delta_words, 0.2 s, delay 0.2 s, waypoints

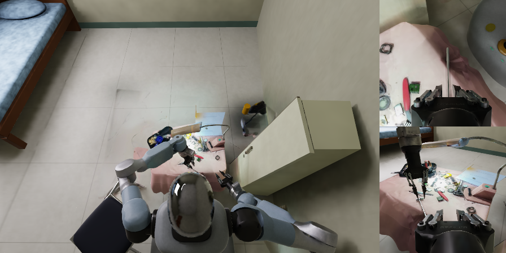R 173 1300 427, -42 52 74, 85 -5 52, 31. L 6 1393 502, 29 94 -19, -55 0 -83, 24. Camera 1435, -1 85 52, 100 1 0

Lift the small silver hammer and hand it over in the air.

R right 1 up 1 tipaway 0 close 1 L right 2 down 10 near 6 tipaway 0 open 1
